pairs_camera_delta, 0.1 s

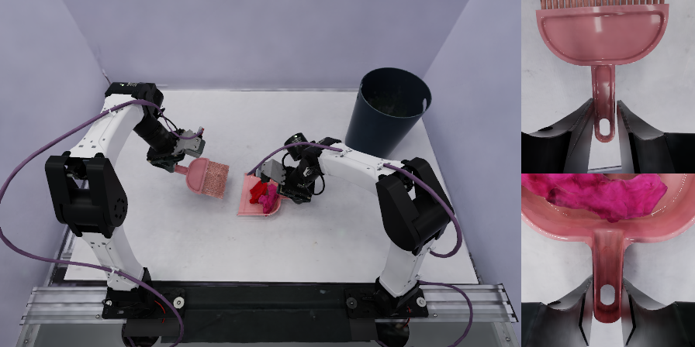R 110 70 907, -31 45 84, 14 -85 51, 24. L -240 -23 843, 39 55 74, -14 83 -54, 23. Camera 845, 0 -51 -86

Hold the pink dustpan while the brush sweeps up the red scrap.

R: position x=+1 y=-7 z=-12 rotation rx=+0.1 ry=-0.1 rz=+0.1 grip=-24 | L: position x=+8 y=+9 z=+0 rotation rx=+0.3 ry=+0.8 rz=-1.5 grip=-23
